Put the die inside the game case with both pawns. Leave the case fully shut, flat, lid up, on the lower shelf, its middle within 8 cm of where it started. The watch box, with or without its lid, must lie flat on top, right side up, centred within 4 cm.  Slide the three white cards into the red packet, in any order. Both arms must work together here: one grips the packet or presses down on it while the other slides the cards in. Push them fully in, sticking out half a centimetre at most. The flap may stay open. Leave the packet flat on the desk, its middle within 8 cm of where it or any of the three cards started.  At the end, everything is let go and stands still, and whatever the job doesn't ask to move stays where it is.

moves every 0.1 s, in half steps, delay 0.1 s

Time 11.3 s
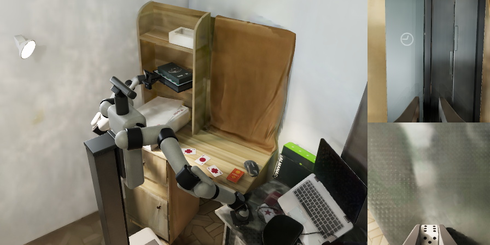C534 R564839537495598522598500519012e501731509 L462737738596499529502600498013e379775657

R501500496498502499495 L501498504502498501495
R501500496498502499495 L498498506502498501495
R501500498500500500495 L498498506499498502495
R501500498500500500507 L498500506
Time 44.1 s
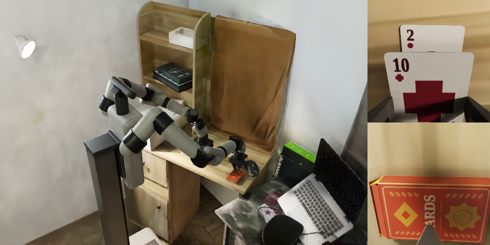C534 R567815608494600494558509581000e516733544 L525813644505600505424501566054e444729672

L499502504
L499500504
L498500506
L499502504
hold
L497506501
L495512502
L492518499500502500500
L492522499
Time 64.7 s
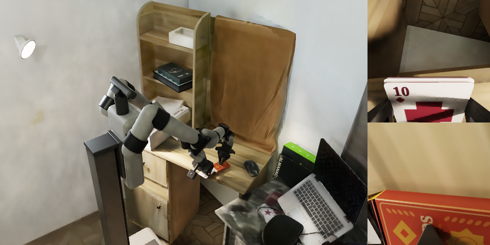C534 R547820629471594484582533547000e514731572 L526821611521595523426500567054e450746659

R489506500 L500504500
R489506500 Le504492499
R490506499 Le504492499
R489506500
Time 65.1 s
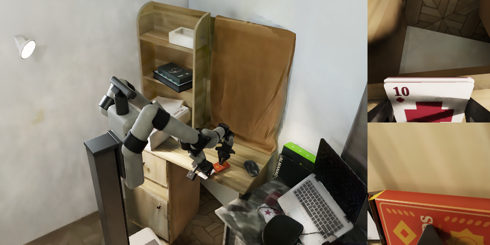C534 R547820629471594484582533547000e514731572 L525822611521595523426500567054e450746659

R490506499 L505496504
R490506499 L505496504
R489506500
R490506499
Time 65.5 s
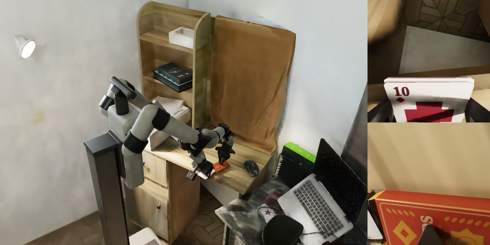C534 R547820629471594484582533547000e514731572 L525822611521595524426500567054e451746659

R489506500
R489506500
R490506499 L504500499
R490506499 L509502499500498500500
R489506500 L511502498
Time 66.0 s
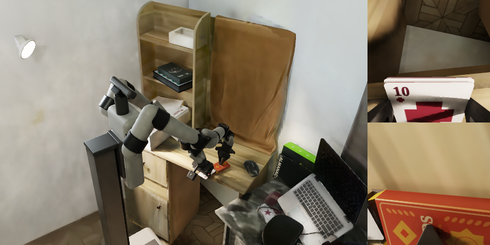C534 R547820629471594484582533547000e514731572 L526822612521595524425500567054e451746658

R489506500 L514502496498496499500
R490506499 L508502496
R490506499 L508502496
R489506500 L510502497e512492491
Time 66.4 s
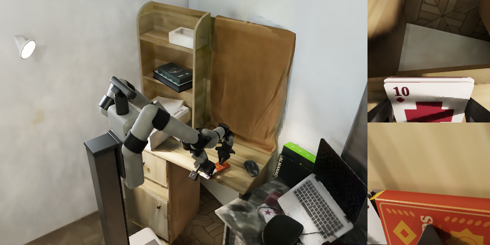C534 R547820629471594484582533547000e514731572 L528822612521595524424500565054e452745657

R490506499 L510502497e511490493
R489506500 L510498501
R489506500 L509500503500502500500
R489506500 L507502509500508500500
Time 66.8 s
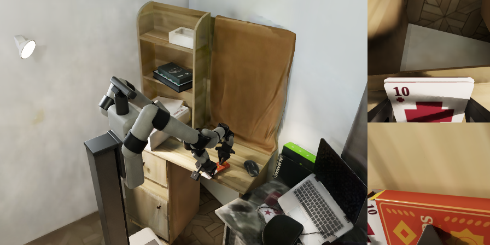C534 R547820629471594484582533547000e514731572 L530822612521595524424501565054e454744656

R489506500 L507500511500514500500
R489506500 L506496508500508500500
R490506499 L507496511500508500500
R492506499 L504498512500512500500
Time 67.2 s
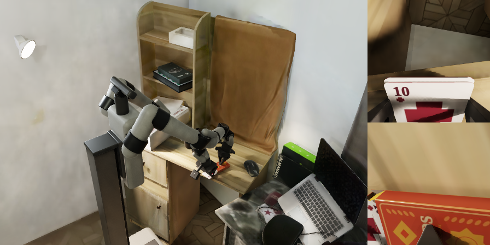C534 R547820629471594484582533547000e514731572 L531823613522595522429500570055e454743657

R490506499 L505498510499510497500
R490506499 L507498511501508498500
R490506499 L508498513500510500500
R492506499 L507498511500508500500
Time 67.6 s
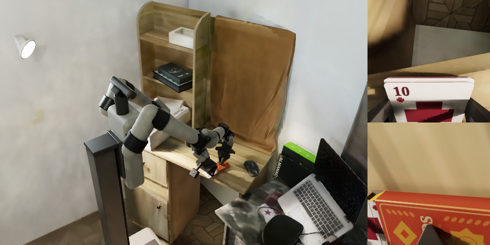C534 R547820629471594484582533547000e514731572 L532823614523595521434500575055e454742658

R492506499 L509496512499508497500
R490506499 L508498513500510500500
R490506499 L511498512501508498500
R492506499 L510498514501506498500
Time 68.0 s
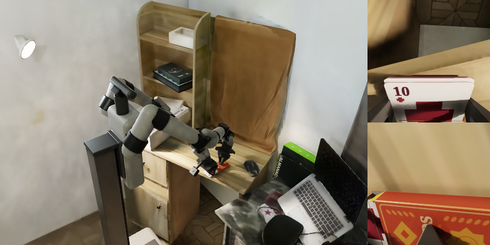C534 R547820629471594484582533547000e514731572 L533822616525595519439500579055e454740658

R492506499 L509498512500506500500
R490506499 L512498515500504500500
R490506499 L512498515
R492506499 L511500512500502500500
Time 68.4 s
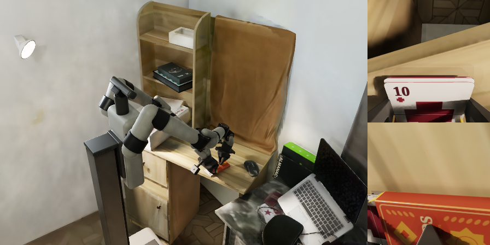C534 R547820629471594484582533547000e514731572 L535823618525595517442500581055e454739659

R492506499 L511500512
R492506499 L513498511503502499500
R492506499 L513498511
R492506499 L509498510
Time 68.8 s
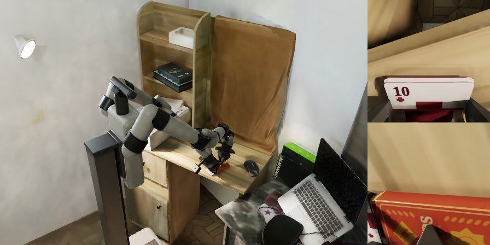C534 R547820629471594484582533547000e514731572 L536823620525595517443500582055e455739658

R492506499 L504498506
R492506499 L503498503
R492506499 L503498503
R492506499 L503498503
R492506499 L503498503
R492506499 L501498503
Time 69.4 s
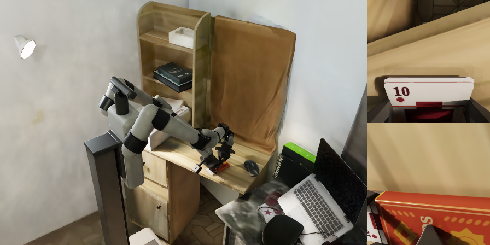C534 R547820629471594484582533547000e514731572 L537823620525595517443500582055e455738658

R492506499
R492506499
R492506499
R492506499 L499500502500500500514
R492506499 L501500503500500500512
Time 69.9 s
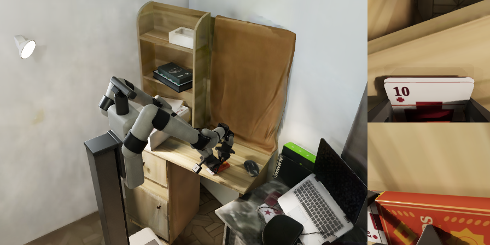C534 R547820629471594484582533547000e514731572 L537823620526595518443500582056e455738658

R492506499 L502498501500500500508
R492506499 L500500500
R492506499
R492506499
R492506499 L494492498
R492506499 L491484497
